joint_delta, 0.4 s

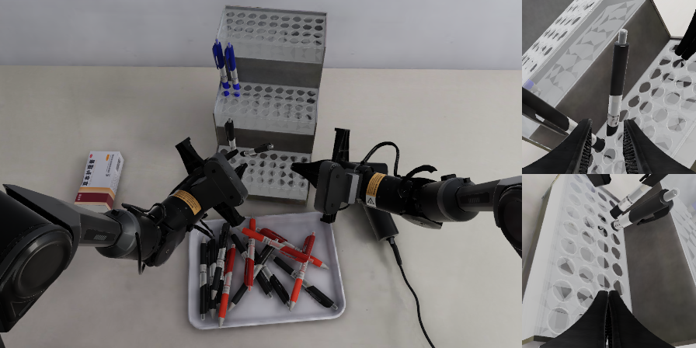R joints 14 127 -56 -57 -49 -24, 424 -38 75, 46 80 -38, 74 -11 66, 0. L joints -28 116 -40 3 -50 37, 409 78 108, 81 -47 -34, -57 -56 -60, 22. Camera 12 5 718, 52 4 -85, 4 -100 -2

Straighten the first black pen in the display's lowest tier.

R502505504496507501500 L482518478467514535501
